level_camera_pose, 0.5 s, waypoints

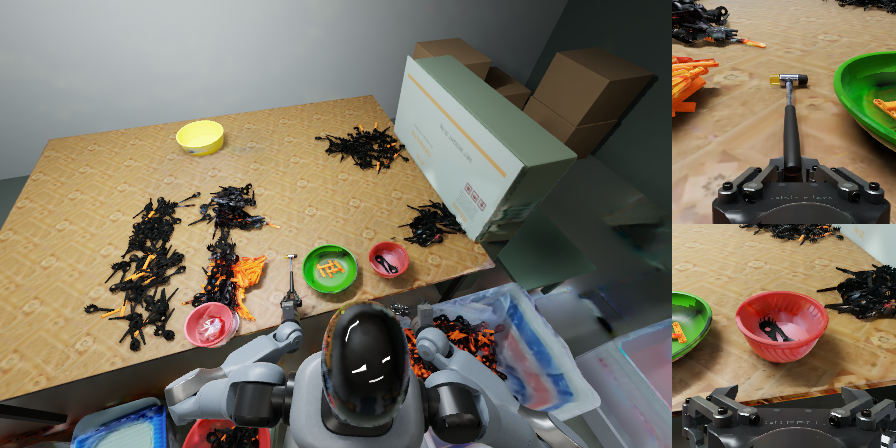R 290 1102 506, -5 60 80, 100 -2 8, 103. L -190 1240 602, -10 51 86, 99 -1 13, 18. Camera 1251, 1 78 63, 100 -1 0
R573775377495560580600498508103 L453810401490551586599499513018

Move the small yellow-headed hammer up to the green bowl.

L453805400489550586599499513060
